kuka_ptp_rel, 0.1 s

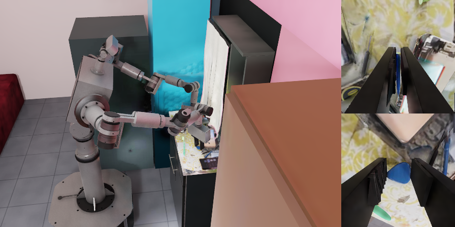R joints 6 81 28 -35 64 76 12, 513 -64 30, 10 7 -99, 57 -82 0, 33. L joints -4 91 -52 -37 -49 93 57, 491 119 34, -10 -10 -99, -96 28 7, 6. Camera 138 -1490 1265, 11 82 -56, 99 -14 0

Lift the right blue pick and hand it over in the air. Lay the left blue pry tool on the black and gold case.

R: PTP_REL {A1 -0.74, A2 -1.76, A3 1.50, A4 -2.39, A5 1.67, A6 -0.18, A7 7.82}
R: GRIP(21.4)
L: PTP_REL {A1 -0.36, A2 -1.80, A3 0.88, A4 -0.51, A5 0.01, A6 0.61, A7 7.94}
L: GRIP(0.0)
